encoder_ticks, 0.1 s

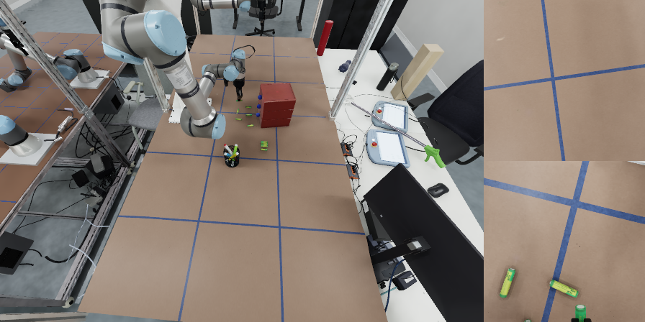R joints 20 -40 91 -99 103 -118, 335 31 95, 0 0 -100, -24 97 0, 9. L joints -87 -85 -109 -90 -133 -3, 479 746 289, 12 2 -99, -17 -99 -4, 88. Camera 431 -1133 1009, -4 58 -82, 100 6 0
2274,1593,3082,927,3224,703,9,1053,1083,807,1019,531,2015,88

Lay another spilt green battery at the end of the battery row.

2290,1520,3222,857,3235,715,0,1053,1083,807,1019,531,2015,88
